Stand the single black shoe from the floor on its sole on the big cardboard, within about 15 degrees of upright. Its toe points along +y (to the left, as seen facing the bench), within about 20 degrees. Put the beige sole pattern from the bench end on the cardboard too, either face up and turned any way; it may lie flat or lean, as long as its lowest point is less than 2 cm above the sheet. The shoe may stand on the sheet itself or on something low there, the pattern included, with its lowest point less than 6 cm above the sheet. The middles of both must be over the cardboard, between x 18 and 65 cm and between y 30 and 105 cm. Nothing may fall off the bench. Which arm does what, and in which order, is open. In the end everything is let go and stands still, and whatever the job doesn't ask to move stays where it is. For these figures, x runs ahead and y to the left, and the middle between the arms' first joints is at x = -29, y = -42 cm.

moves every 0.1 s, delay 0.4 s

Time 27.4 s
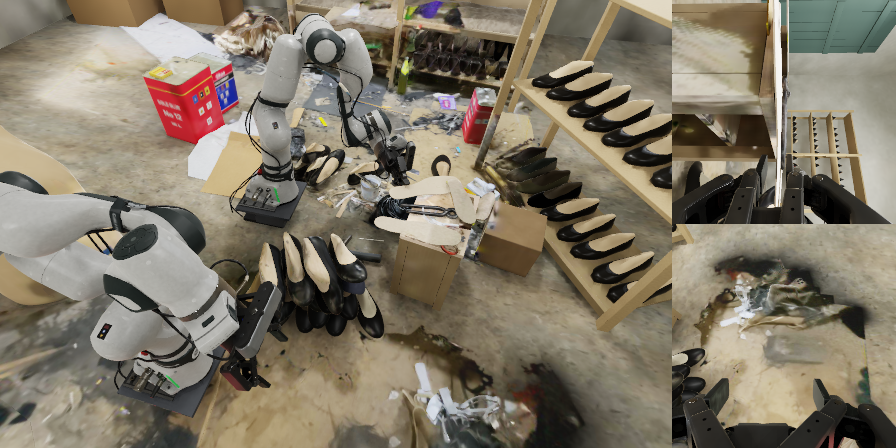C548 R476678323548587485473498404089e334633379 L567723499526500403500400500024e490618558

L501501498500500500478
L501501499500499500488
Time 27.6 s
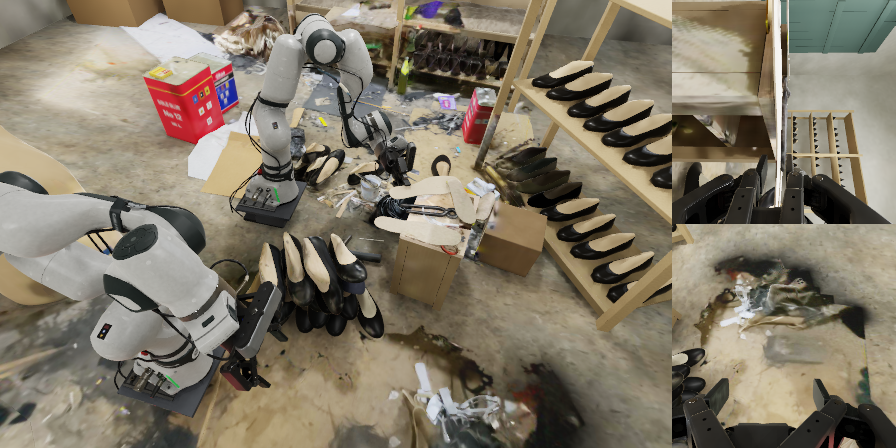C548 R476678323548587485473498404089e334633379 L567723498526500403500400500024e491618558

hold
hold
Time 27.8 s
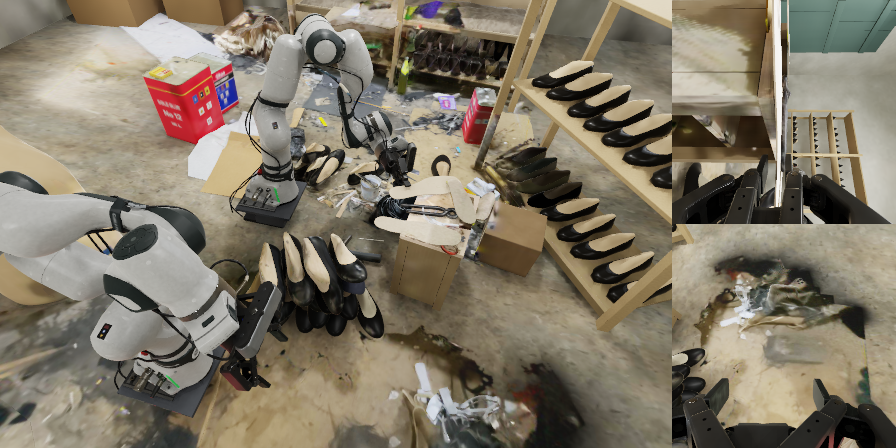C548 R476678323548587485473498404089e334633379 L567723498525500403500400500012e491618557

hold
L498500510
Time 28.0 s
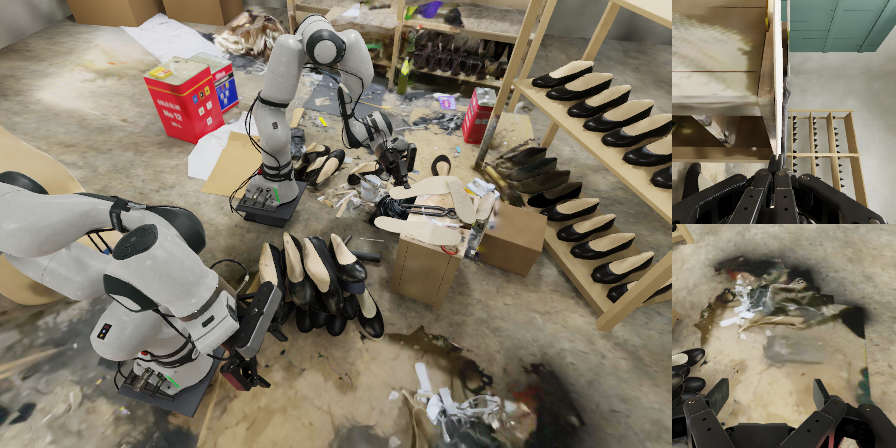C548 R476678323548587485473498404089e334633379 L567723498526500403500400500002e491619557

L495500520
L492499533
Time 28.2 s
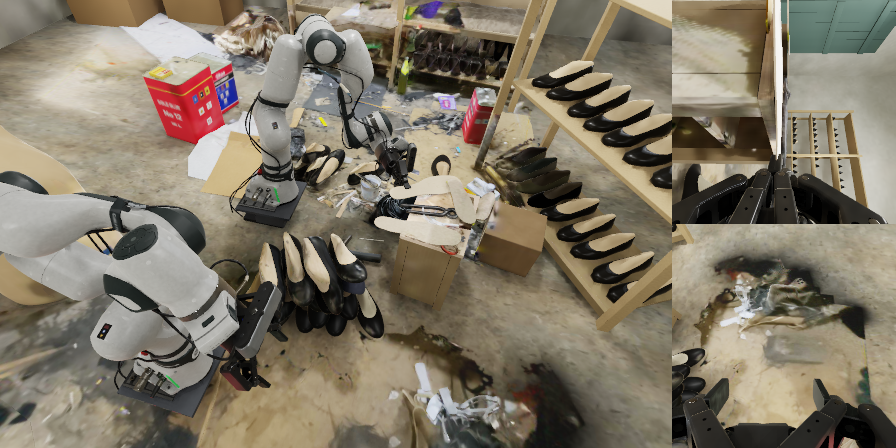C548 R476678323548587485473498404089e334633379 L567723498526500403500400500002e491619557

L492498535
L493498528
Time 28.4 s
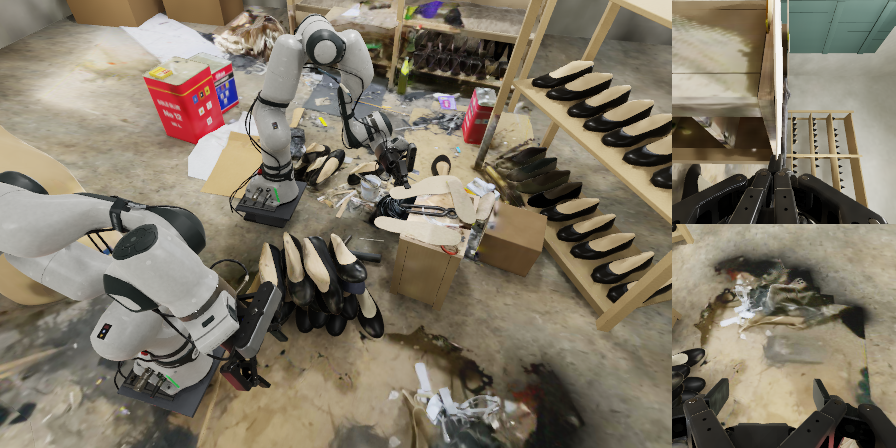C548 R476678323548587485473498404089e334633379 L567723498526500403500400500002e491619558

L495497520
L496498516
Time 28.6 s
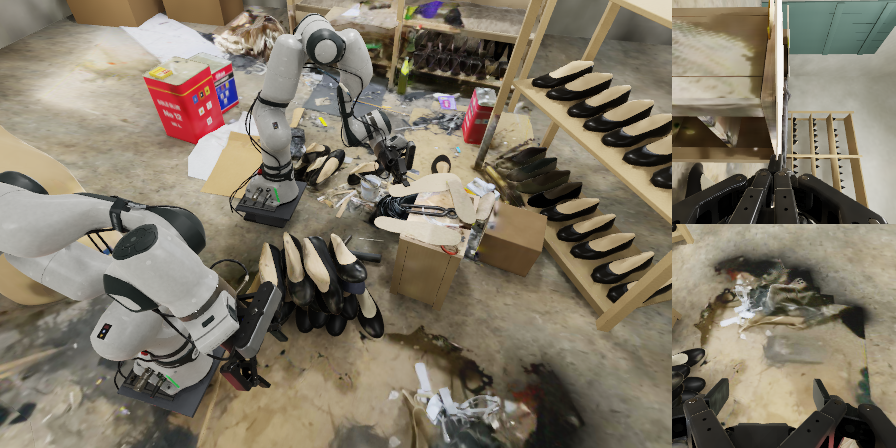C548 R476678323548587485473498404089e334633379 L566723505527500404500400500002e490619560

L497498515
L497499513
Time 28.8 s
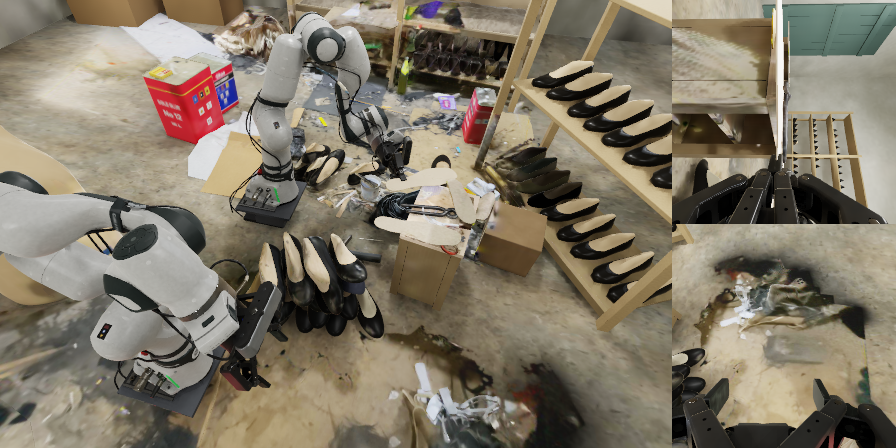C548 R476678323548587485473498404089e334633379 L565723511527500404500400500002e489619562

L498499510
L498499509
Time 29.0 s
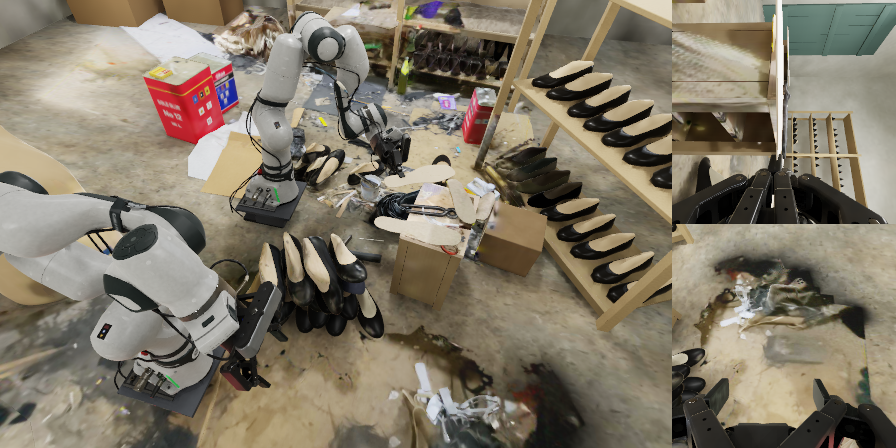C548 R476678323548587485473498404089e334633379 L564723514527501404500400500002e489619563

L498498508
L498499508
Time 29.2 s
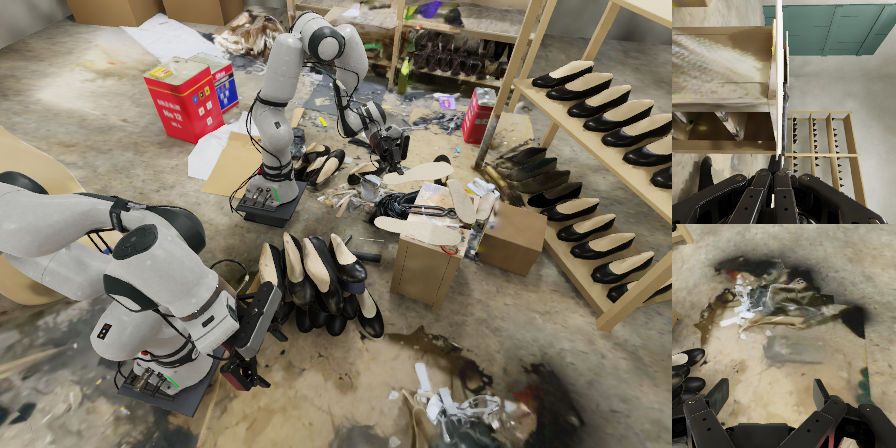C548 R476678323548587485473498404089e334633379 L563723517527501404500400500002e489619564

L498499508
L499499507
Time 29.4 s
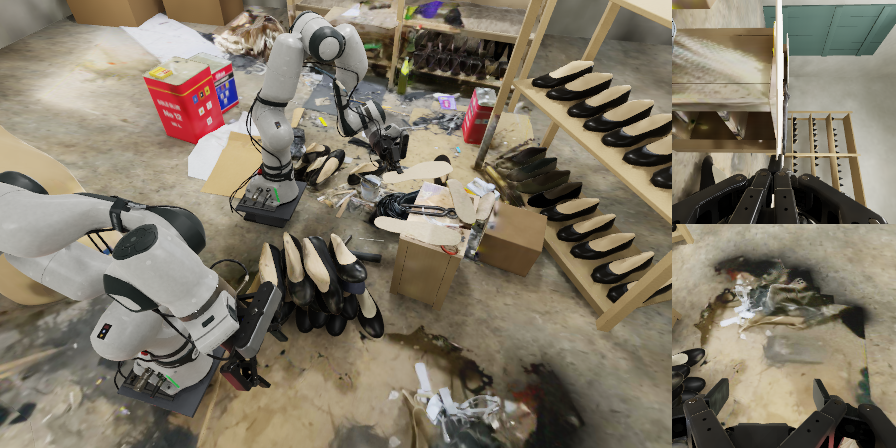C548 R476678323548587485473498404089e334633379 L563723519527501404500400500002e489619565

L499498504
hold
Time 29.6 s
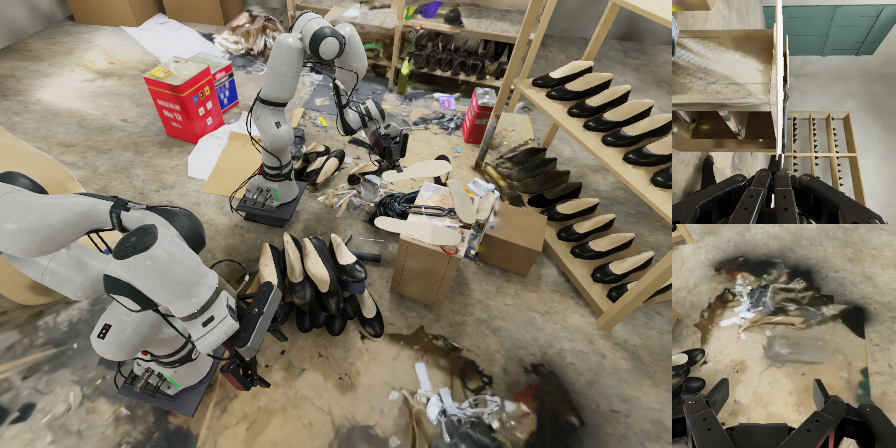C548 R476678323548587485473498404089e334633379 L563723520527501404500400500002e489619565

hold
hold
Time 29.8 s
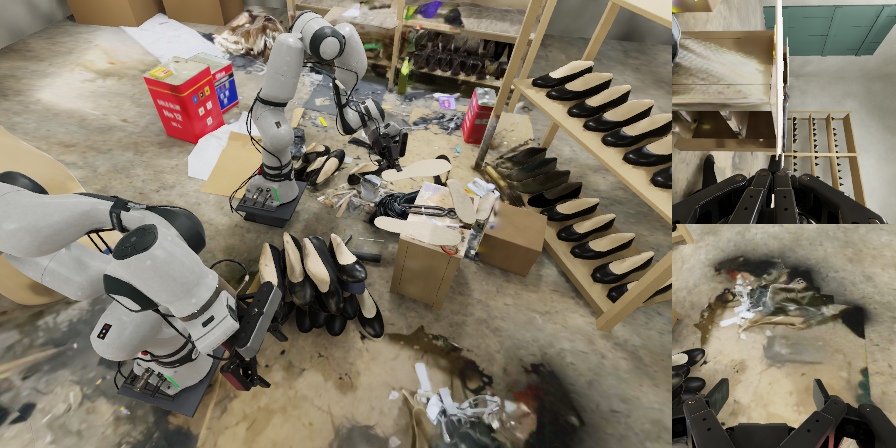C548 R476678323548587485473498404089e334633379 L562723522527500404500400500002e489619565

L504502505501500500498e503502502
L517512518503497502498e508507506
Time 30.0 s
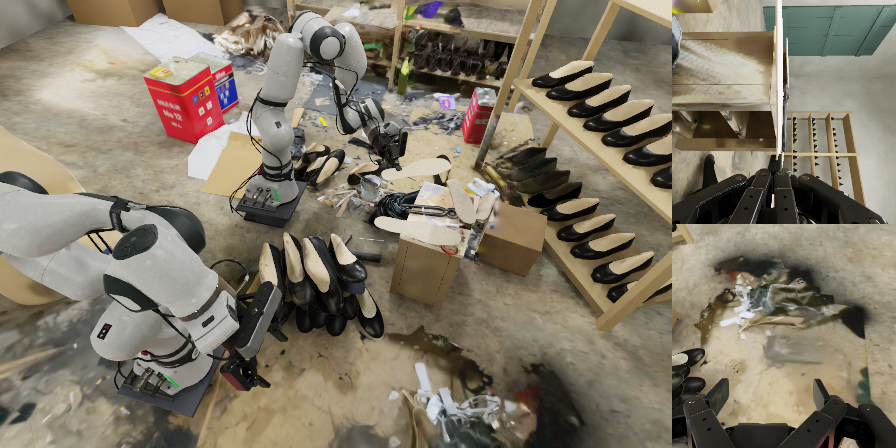C548 R476678323548587485473498404089e334633379 L562722522526500404500400500002e489619566

L535527537506492504498e515514511
L550540557509488506498e522522517
L557549573511485508498e525528520
L560555588513482509498e526533522
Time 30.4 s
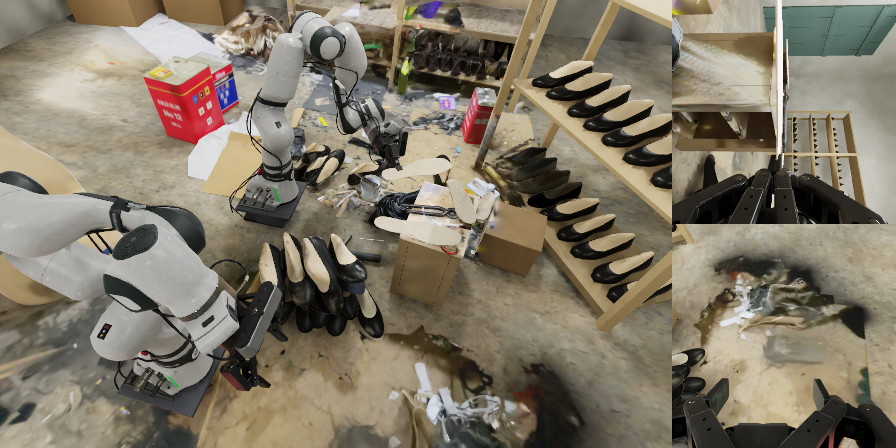C548 R476678323548587485473498404089e334633379 L565724525528503404501400497002e490620567

L557561601514480510498e526539523
L551565610514478511498e525544523
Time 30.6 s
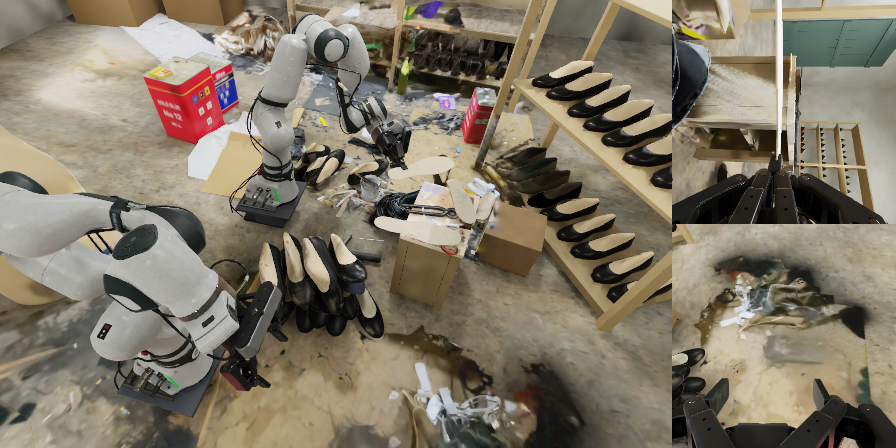C548 R476678323548587485473498404089e334633379 L575733536536510407506401491002e494624570

L543563615513478511498e523547523
L533559614513478511498e519548521
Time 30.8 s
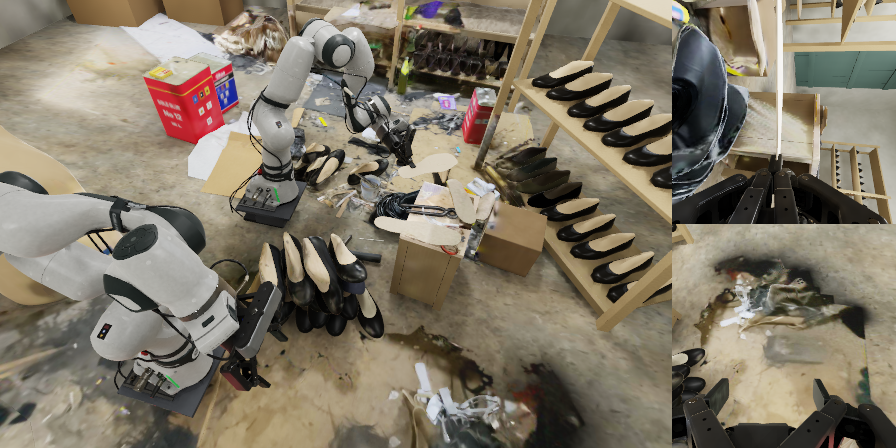C548 R476678323548587485473498404089e334633379 L587744555547522415515403483002e499631574

L524553609513479510498e515547519
L516545598512480509498e511544516
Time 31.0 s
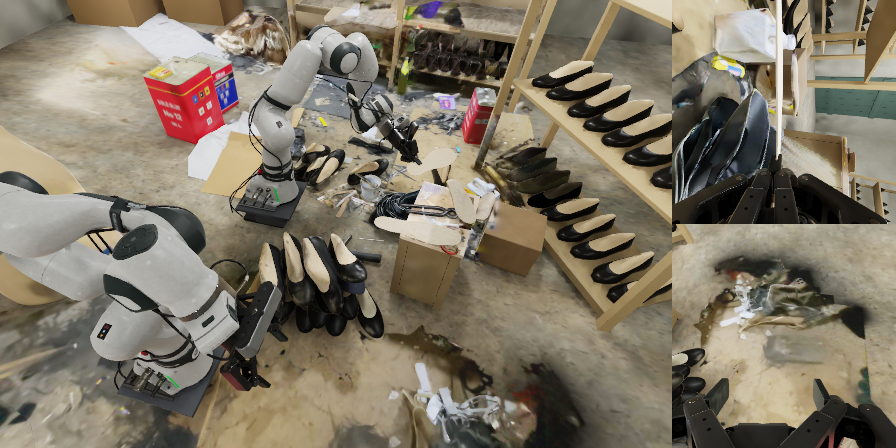C548 R476678323548587485473498404089e334633379 L598758579558536427526407476002e504640579

L509537584509483507498e508540513
L504529569508486505498e505535511
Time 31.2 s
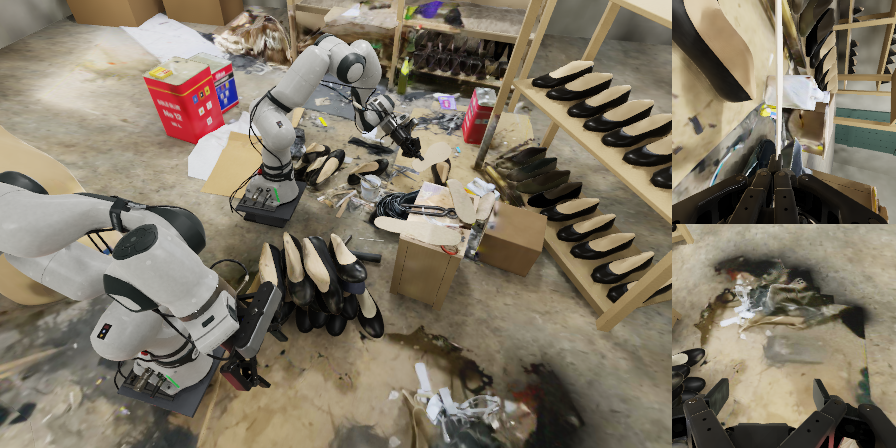C548 R476678323548587485473498404089e334633379 L605771603565547441539412472002e508649584

L502520550506490503498e502526508
L501511528503494502498e501514504
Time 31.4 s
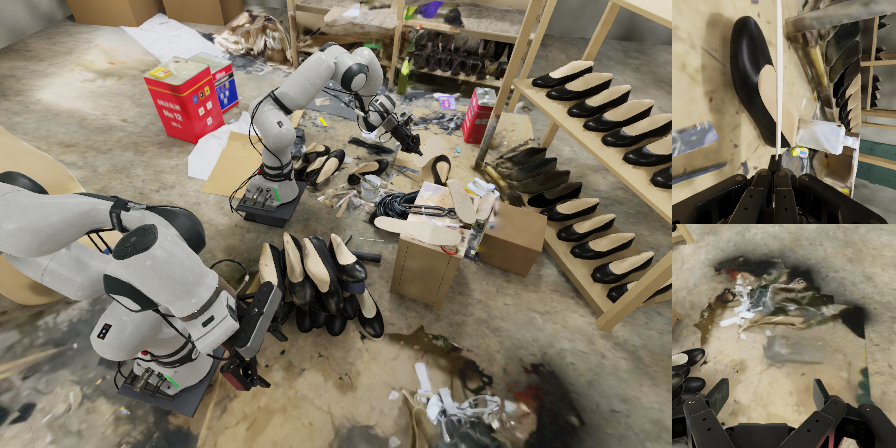C548 R476678323548587485473498404089e334633379 L608781625570557456549418471002e510658587

L502503509e501505500
L501499502
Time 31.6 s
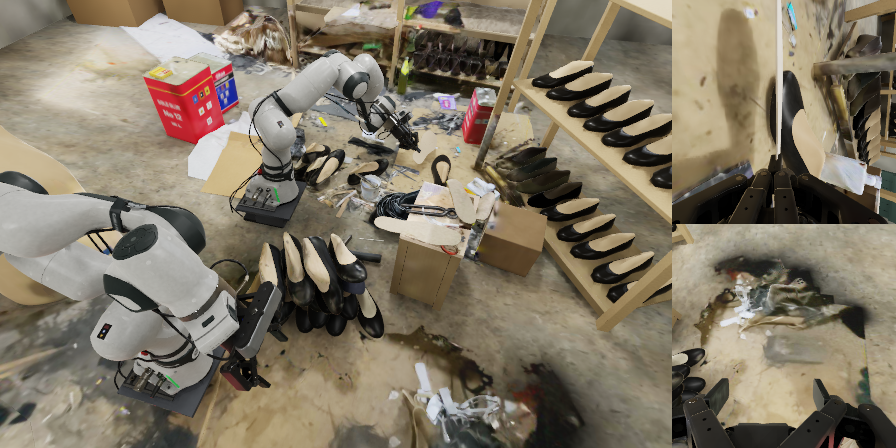C548 R476678323548587485473498404089e334633379 L608788640571562467555422471002e511665590

hold
hold
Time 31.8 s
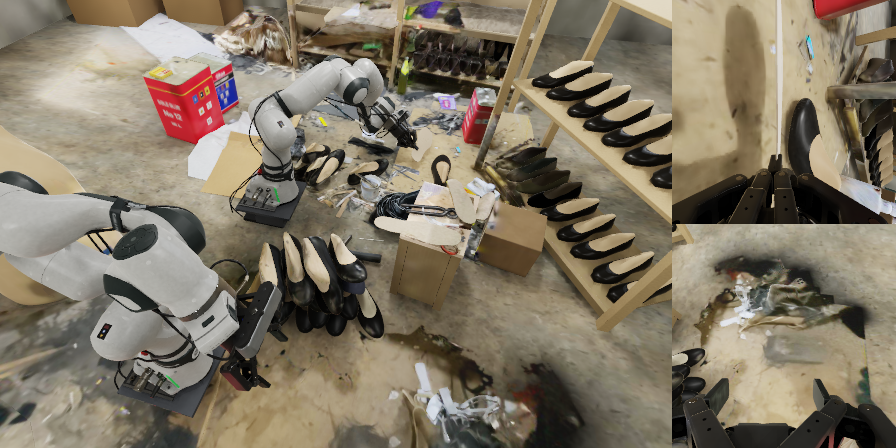C548 R476678323548587485473498404089e334633379 L609791646572564472558423472002e511669591

hold
L500505502
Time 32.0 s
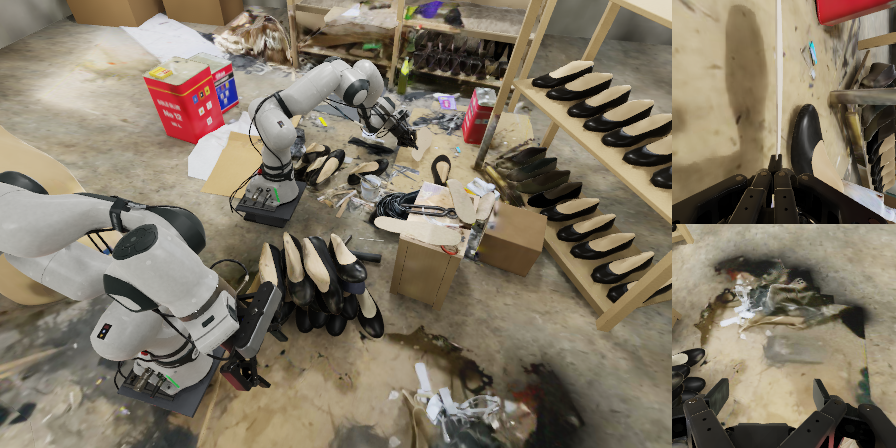C548 R476678323548587485473498404089e334633379 L609791647572564472558423472002e512670591

L500510501
L501512502
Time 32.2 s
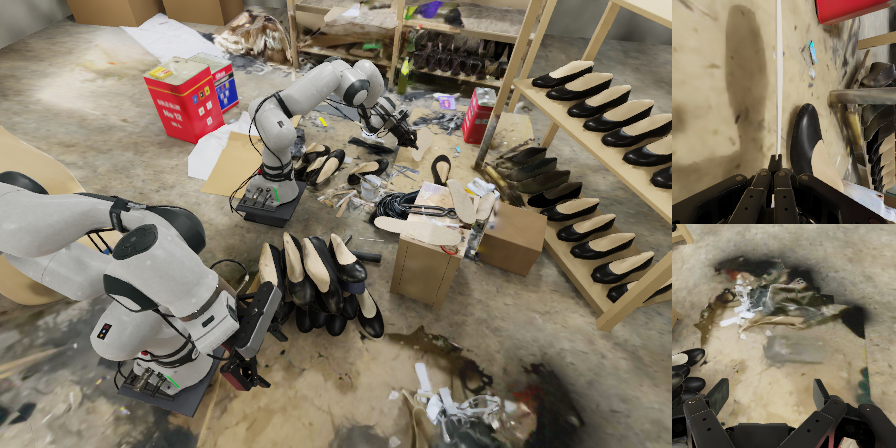C548 R476678323548587485473498404089e334633379 L609791647572564473558423472002e512671591

L501509502
L501506503
L501507502
L502508501
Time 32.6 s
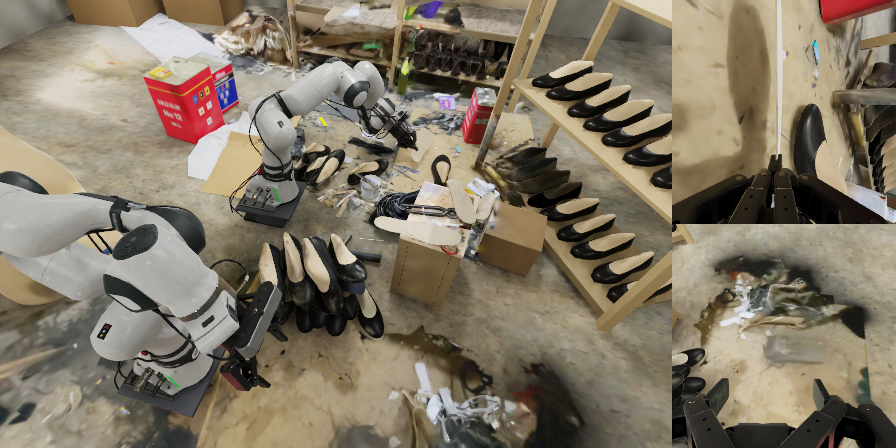C548 R476678323548587485473498404089e334633379 L609794647571564472558424472002e512672591

L502506501
L501503501501500500534
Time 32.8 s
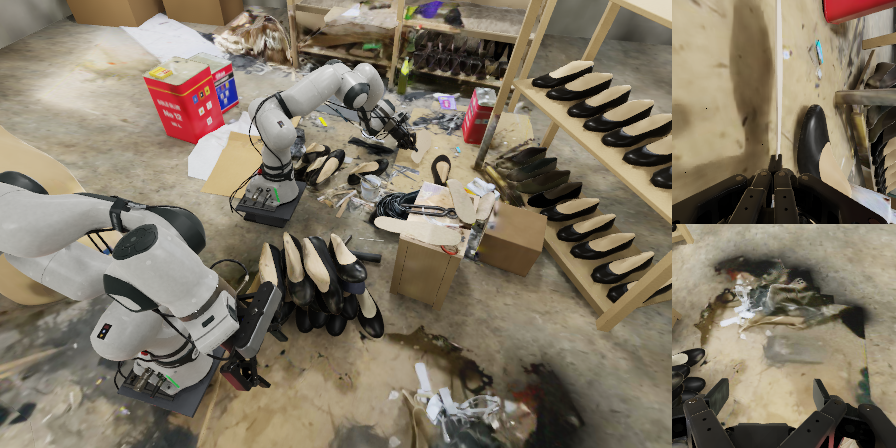C548 R476678323548587485473498404089e334633379 L609795647571564473558424472002e512674591

L500501502501499500534
L500500501500499500532
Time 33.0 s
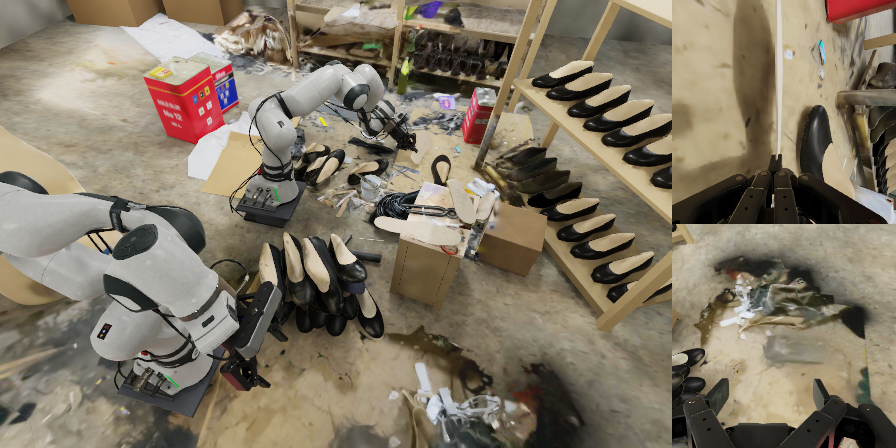C548 R476678323548587485473498404089e334633379 L609797647571564472558424472002e512675592

L500500500500500499522
L500500500500500499512
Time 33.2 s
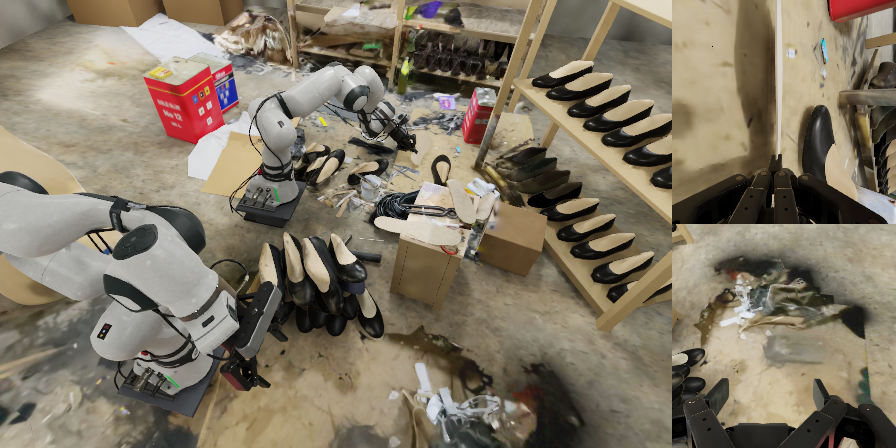C548 R476678323548587485473498404089e334633379 L609797647571564473558424472004e512676592

hold
hold
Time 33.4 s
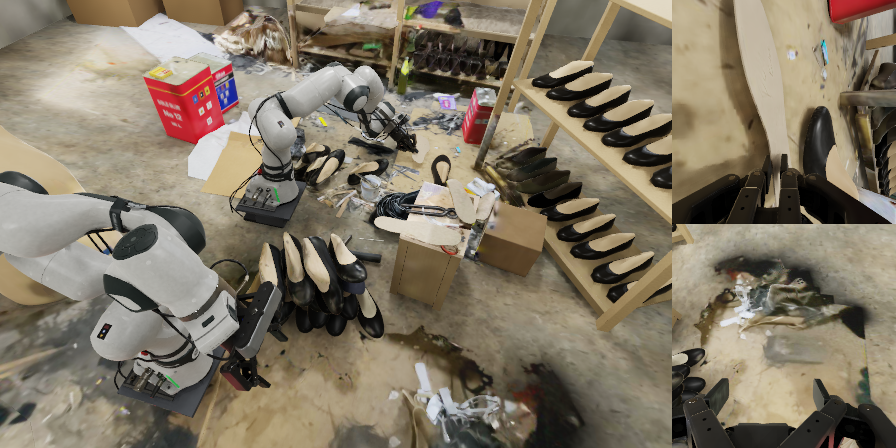C548 R476678323548587485473498404089e334633379 L609798648571565473559424472023e512676592

hold
hold
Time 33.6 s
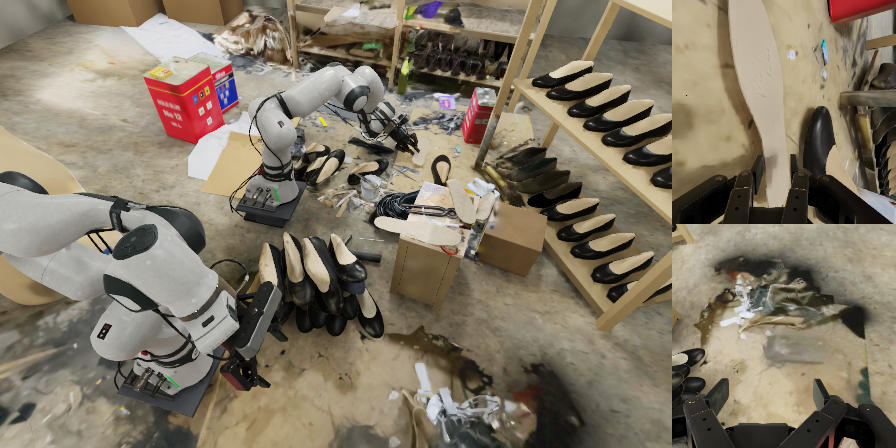C548 R476678323548587485473498404089e334633379 L609798648572564473558423472036e512676592

L491499503500500500504
L481499506
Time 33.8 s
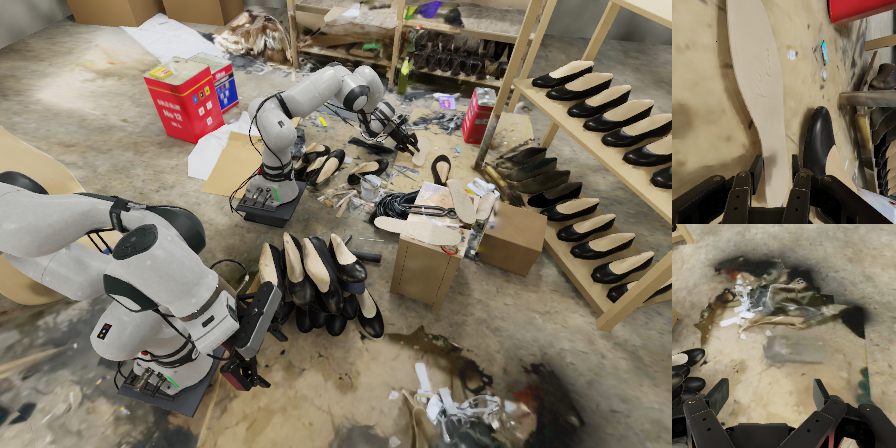C548 R476678323548587485473498404089e334633379 L609798647572564473558423472036e512676592

L474484507500500500527
L475469505500501500523
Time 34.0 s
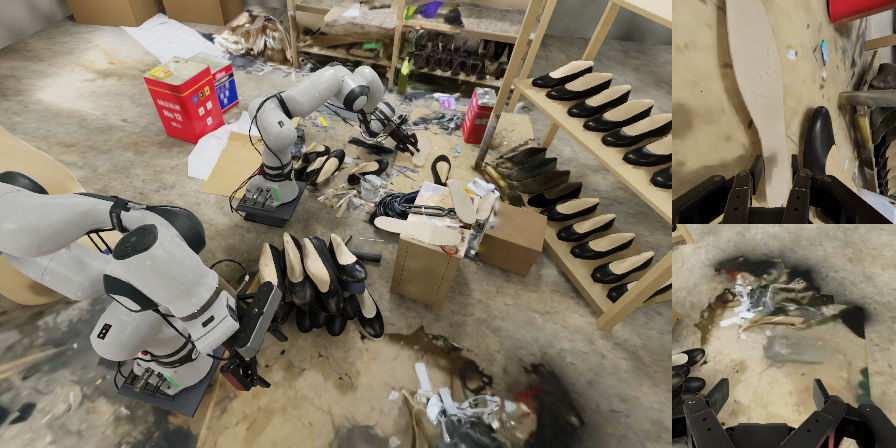C548 R476678323548587485473498404089e334633379 L609798647572564473558423472036e512676592

L478453500500501501540
L479449497499500501539
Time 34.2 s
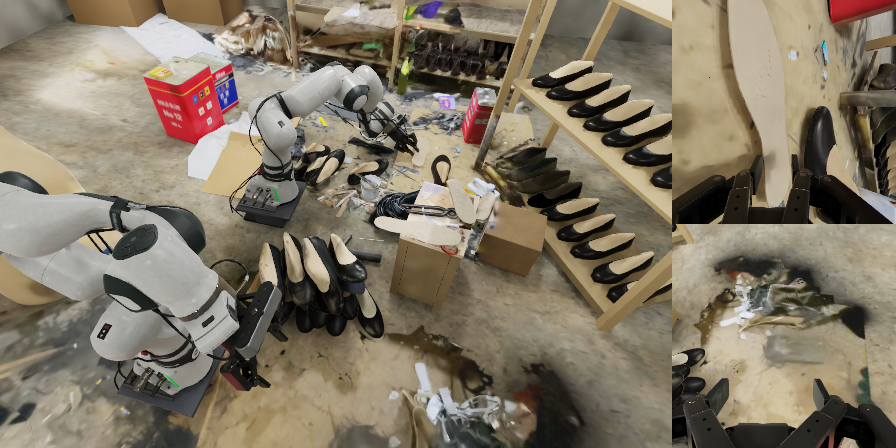C548 R476678323548587485473498404089e334633379 L606798649572564474558424472039e511674593

L483447495499500501529
L486446494500501501520
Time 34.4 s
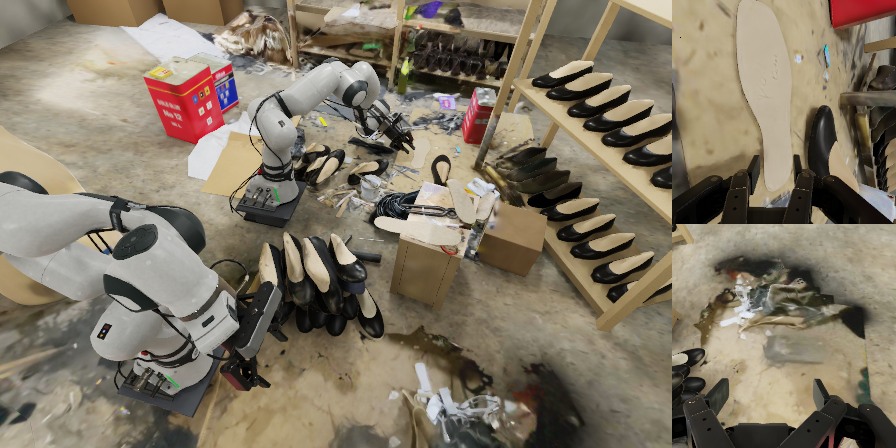C548 R476678323548587485473498404089e334633379 L601792651572564474558423472050e509668593

L492469495500501501510
L496493497
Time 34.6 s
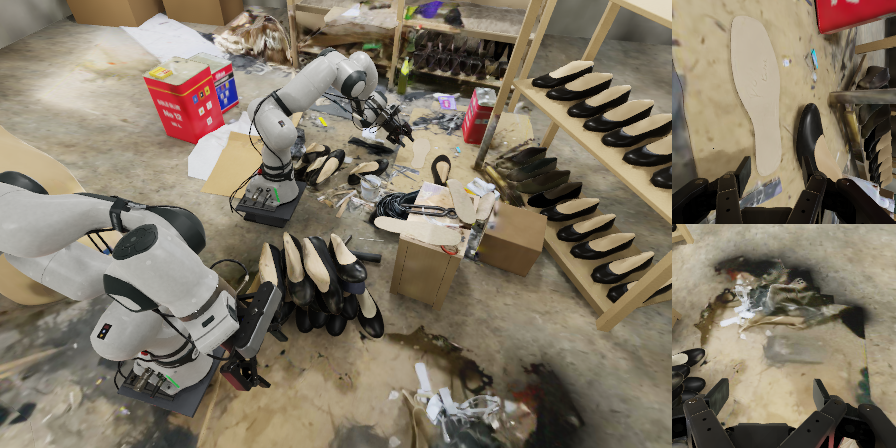C548 R476678323548587485473498404089e334633379 L597781651572564474558423472069e507658591

L499509499
L501503501
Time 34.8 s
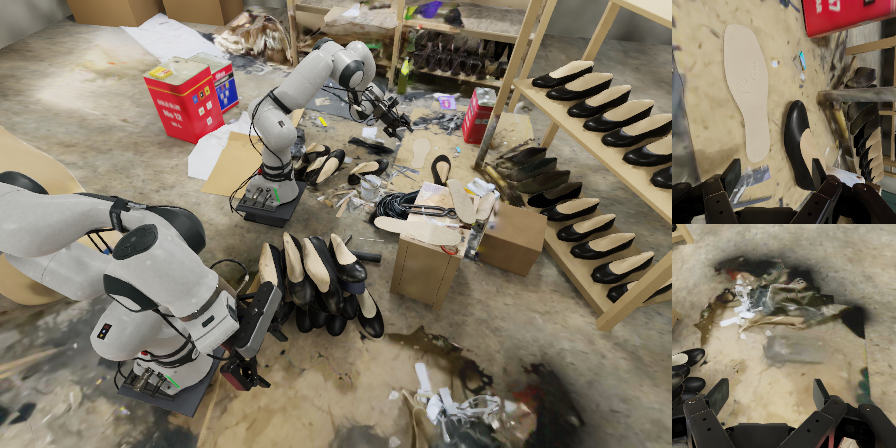C548 R476678323548587485473498404089e334633379 L594769650572564473558423472088e504649589

L501497501
hold
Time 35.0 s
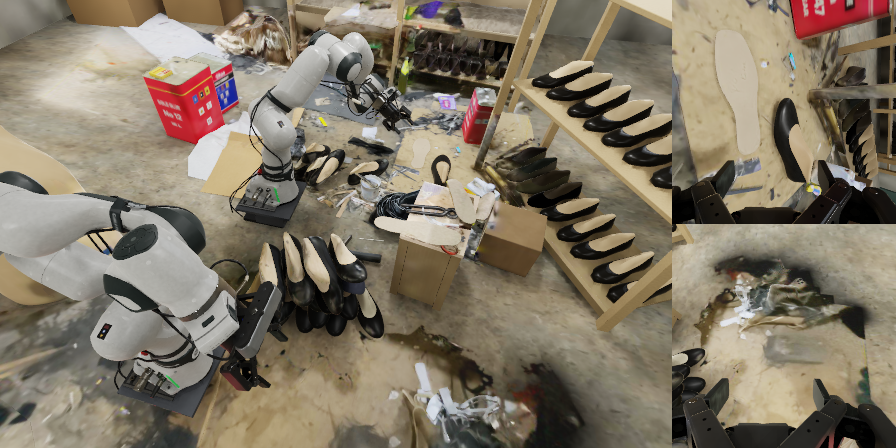C548 R476678323548587485473498404089e334633379 L593766649572565473558424472089e503646587

hold
hold
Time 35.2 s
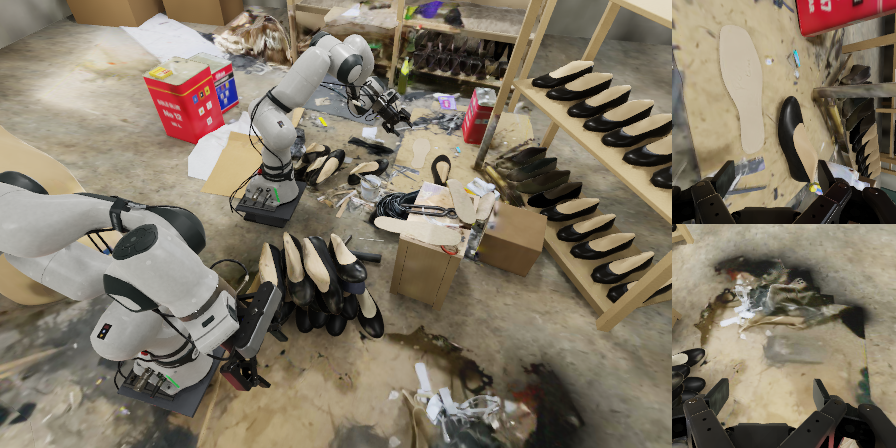C548 R476678323548587485473498404089e334633379 L593767649572564473558424471089e503646588

hold
hold
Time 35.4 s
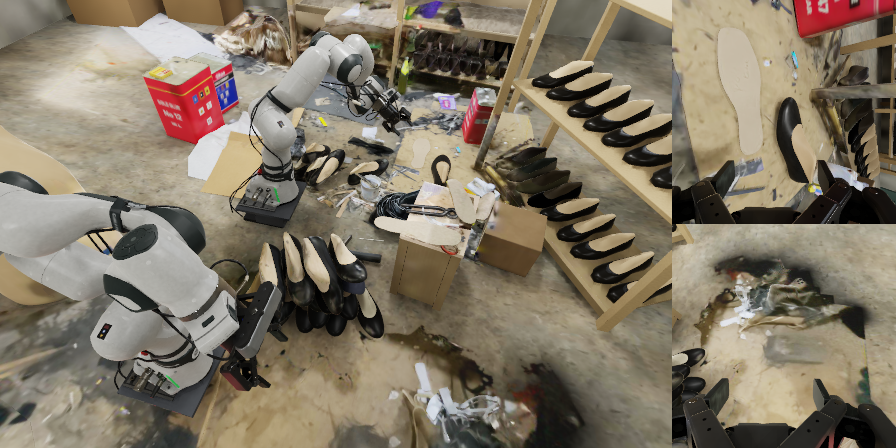C548 R476678323548587485473498404089e334633379 L593767649572564473558424472089e503646588

hold
hold
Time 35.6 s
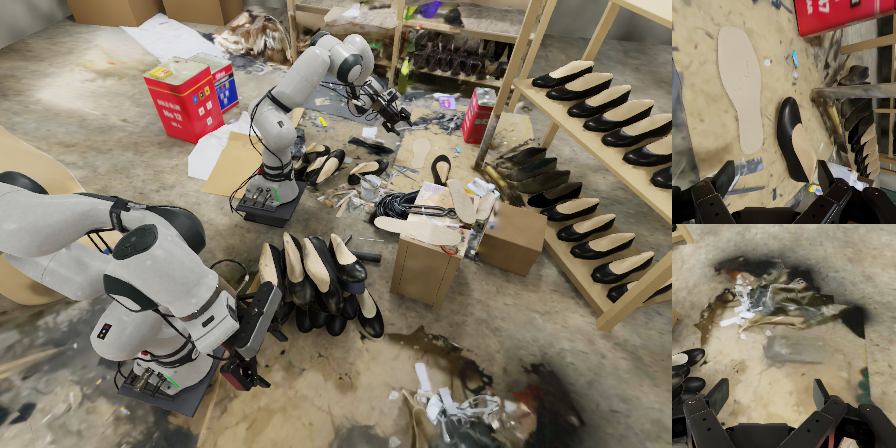C548 R476678323548587485473498404089e334633379 L593767649572564473558424472089e503646588

hold
hold
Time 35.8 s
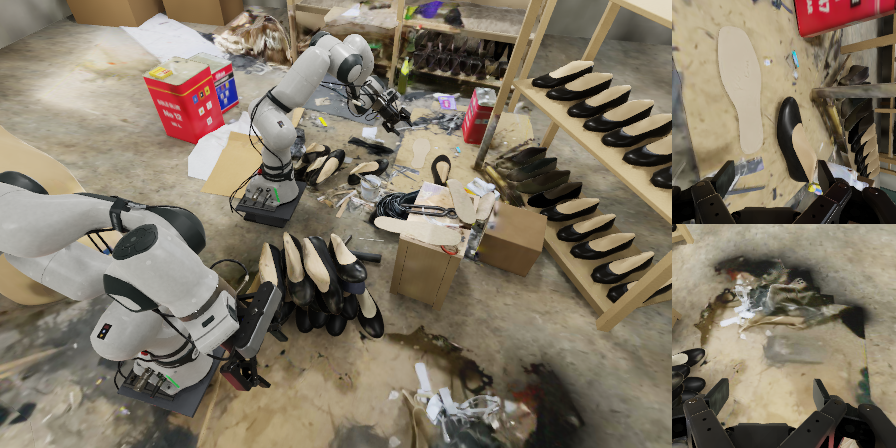C548 R476678323548587485473498404089e334633379 L593767649572564473558424472089e503646588

hold
hold
